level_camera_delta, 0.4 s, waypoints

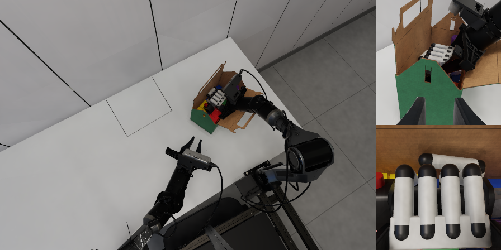R 148 901 406, -47 78 43, 63 -5 78, 68. L 29 783 195, 37 27 89, 93 -1 -38, 21. Camera 1038, 0 95 31, 100 0 0

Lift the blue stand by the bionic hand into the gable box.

R500499500500500500512 L500500500500500500501
